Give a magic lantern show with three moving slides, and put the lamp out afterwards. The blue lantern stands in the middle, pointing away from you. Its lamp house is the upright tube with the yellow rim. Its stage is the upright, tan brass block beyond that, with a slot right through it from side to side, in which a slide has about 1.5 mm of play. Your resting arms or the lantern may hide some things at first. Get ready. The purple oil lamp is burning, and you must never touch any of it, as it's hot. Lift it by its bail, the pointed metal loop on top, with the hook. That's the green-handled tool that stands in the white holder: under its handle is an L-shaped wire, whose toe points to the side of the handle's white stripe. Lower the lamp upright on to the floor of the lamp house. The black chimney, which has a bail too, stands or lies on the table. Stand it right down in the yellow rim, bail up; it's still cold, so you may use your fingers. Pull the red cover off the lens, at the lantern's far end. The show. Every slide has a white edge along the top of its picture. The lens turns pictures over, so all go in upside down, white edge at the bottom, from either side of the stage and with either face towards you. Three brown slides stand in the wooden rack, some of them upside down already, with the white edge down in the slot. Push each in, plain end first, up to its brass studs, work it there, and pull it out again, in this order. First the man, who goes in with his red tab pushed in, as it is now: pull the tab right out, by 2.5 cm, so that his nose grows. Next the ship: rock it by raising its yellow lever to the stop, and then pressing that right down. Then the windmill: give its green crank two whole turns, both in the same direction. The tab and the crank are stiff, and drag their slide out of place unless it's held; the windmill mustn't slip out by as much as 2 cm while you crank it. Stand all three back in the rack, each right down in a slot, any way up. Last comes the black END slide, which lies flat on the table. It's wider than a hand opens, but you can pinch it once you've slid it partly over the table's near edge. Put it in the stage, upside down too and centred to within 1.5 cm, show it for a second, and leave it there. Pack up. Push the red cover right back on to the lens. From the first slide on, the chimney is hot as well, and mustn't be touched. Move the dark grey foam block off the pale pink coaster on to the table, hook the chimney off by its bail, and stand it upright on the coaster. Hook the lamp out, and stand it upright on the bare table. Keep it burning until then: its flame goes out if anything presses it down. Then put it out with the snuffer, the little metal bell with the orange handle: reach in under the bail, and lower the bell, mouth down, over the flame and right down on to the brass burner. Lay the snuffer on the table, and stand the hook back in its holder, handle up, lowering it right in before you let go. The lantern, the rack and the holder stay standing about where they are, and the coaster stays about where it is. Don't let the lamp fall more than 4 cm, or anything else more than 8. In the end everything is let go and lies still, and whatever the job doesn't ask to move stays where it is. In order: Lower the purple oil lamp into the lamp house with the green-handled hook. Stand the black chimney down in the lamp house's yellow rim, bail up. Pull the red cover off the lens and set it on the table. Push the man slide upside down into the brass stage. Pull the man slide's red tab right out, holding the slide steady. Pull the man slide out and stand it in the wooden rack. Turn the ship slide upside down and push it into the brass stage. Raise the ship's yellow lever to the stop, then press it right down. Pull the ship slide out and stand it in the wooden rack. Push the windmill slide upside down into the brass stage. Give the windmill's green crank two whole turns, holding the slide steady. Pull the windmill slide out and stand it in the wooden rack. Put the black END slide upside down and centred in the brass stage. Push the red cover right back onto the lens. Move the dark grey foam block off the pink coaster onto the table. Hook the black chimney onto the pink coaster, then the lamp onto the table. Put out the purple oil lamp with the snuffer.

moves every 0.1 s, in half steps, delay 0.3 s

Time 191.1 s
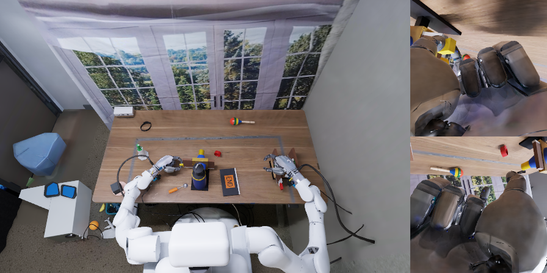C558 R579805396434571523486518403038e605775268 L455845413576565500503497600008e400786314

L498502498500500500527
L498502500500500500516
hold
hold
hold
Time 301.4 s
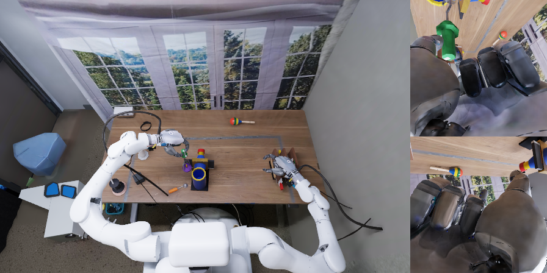C558 R579805395434571523486519403051e613761268 L466760391523597491553495584014e371742313

L458558508498468502490e487476441
L462560508498468502490e495506452
L466562508498470502490
L470562508496470502490
L469562510496468502490e501536476
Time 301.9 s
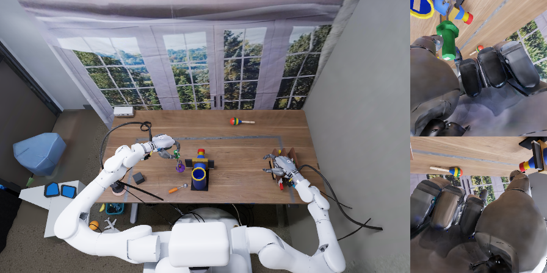C558 R579805395434571523486519403051e613761268 L455770395525597498526495596014e365735297

L475560513498468500490e503556482
L479556513498470498490
L483554513498470498490
L481556515500468500490e512566501
L487556513500470500490e518582507
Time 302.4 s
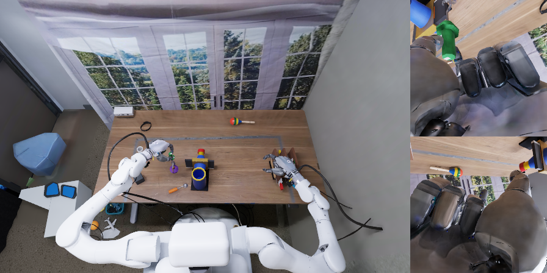C558 R579805395434571523486519403051e613761268 L447783399523597504500496600014e365741291

L495554512498470496490
L497554510498476496490
L500550508498482498490
L500546506498492498490
L502540506e514534493
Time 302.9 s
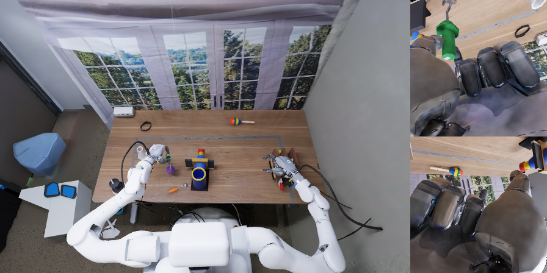C558 R579805395434571523486519403051e613761268 L441797404521597511469496595014e369756292

L496536504e513532489
L498538498
L500530498
L500526500
L500522498
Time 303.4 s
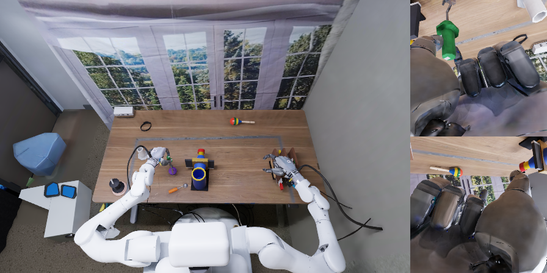C558 R579805395434571523486519403051e613761268 L440806406521597512464496593014e372764292

L500518498
L500512498
L500506498
L500504498
hold
